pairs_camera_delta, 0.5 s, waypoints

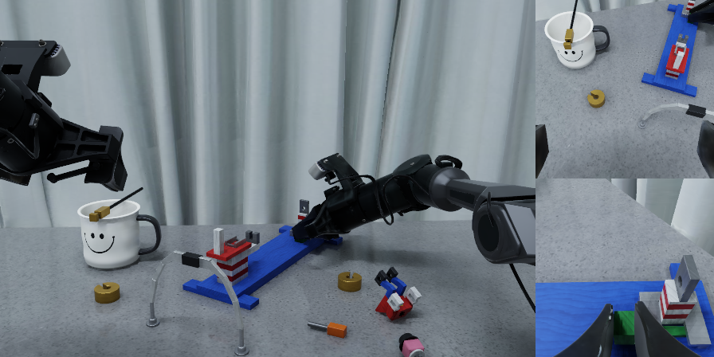R 57 83 946, -73 36 58, 54 -22 81, 13. L -202 -4 580, 17 39 91, 98 5 -20, 100. Camera 369, 0 -96 -27

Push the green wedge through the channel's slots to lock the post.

R: position x=+5 y=-3 z=+6 rotation rx=-0.5 ry=-0.7 rz=-0.7 grip=-13 | L: position x=+0 y=+0 z=+0 rotation rx=-0.1 ry=+0.0 rz=+0.1 grip=+1
